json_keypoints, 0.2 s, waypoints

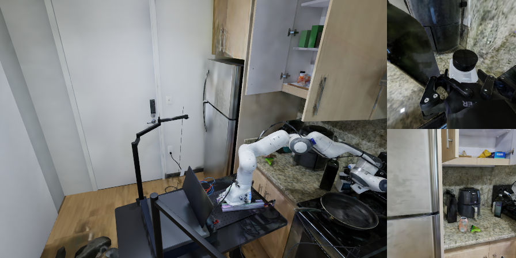R 674 -312 111, 49 72 -50, 82 -58 -2, 88. Camera -820 -911 1013, 38 83 -41, 91 -41 0
{"arm": {"points": [615.4, -397.6, 170.9, 630.3, -280.7, 112.5, 718.2, -342.8, 110.0]}}

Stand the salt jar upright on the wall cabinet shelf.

{"arm": {"points": [611.7, -392.5, 160.9, 630.0, -276.7, 101.5, 716.4, -340.2, 101.1]}}
